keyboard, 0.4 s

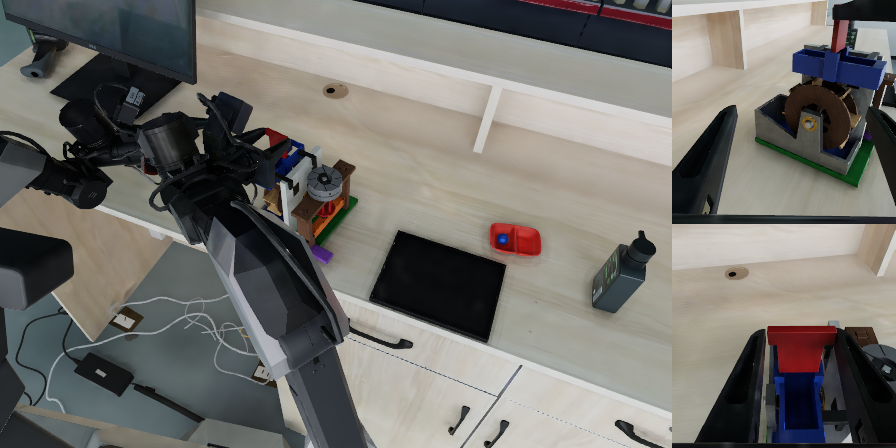R -87 514 580, 54 17 82, 84 -2 -55, 39. L -208 566 634, 99 -17 -1, -1 -1 -100, 80. Camera 704, 1 78 63, 100 -2 0

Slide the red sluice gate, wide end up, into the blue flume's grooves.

R> f10 s1 x11
